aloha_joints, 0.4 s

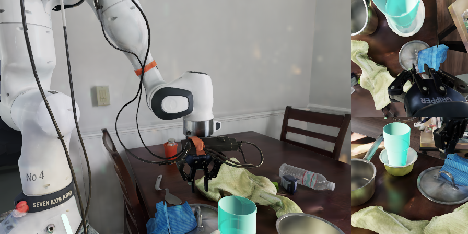R joints 9 1 -42 -154 1 155 -83, 342 -229 126, -1 -2 -100, -77 64 -1, 37. Camera -139 -618 475, 69 69 -20, 70 -71 -4
[0.163, 0.011, -0.738, -2.691, 0.012, 2.709, -1.451, 0.42]

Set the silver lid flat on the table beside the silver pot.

[0.155, -0.088, -0.752, -2.701, -0.088, 2.641, -1.357, 0.42]
